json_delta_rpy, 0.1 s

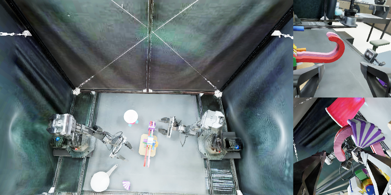R 114 -65 117, 19 98 -4, -68 10 -72, 60. L -93 106 129, -52 -83 -20, -86 49 17, 60. Camera -219 16 1240, 44 -1 -90, 1 -100 1

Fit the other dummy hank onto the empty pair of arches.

{"right": {"grip": 1.00}, "left": {"position": {"x": -12.7, "y": 6.0, "z": -3.2}, "rotation": {"roll": 2.1, "pitch": -0.4, "yaw": -2.9}, "grip": 1.00}}
